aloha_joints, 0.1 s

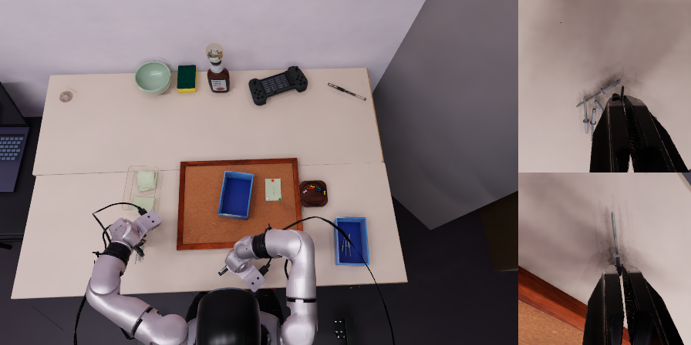R joints -107 -23 112 -8 -25 -31 45, 184 2 20, 0 0 -100, -68 73 0, 4. L joints -78 74 -93 17 -45 45 -48, 264 303 25, -1 -1 -100, -73 -68 1, 2. Camera 67 -46 1130, 35 -2 -94, -3 -100 1
[-1.356, 1.288, -1.628, 0.295, -0.793, 0.791, -0.837, 0.03, -1.872, -0.399, 1.950, -0.145, -0.434, -0.543, 0.778, 0.05]

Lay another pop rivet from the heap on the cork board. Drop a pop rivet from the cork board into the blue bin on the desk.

[-1.464, 1.355, -1.646, 0.219, -0.754, 0.859, -0.922, 0.00, -1.980, -0.461, 1.906, -0.194, -0.329, -0.615, 0.802, 0.00]
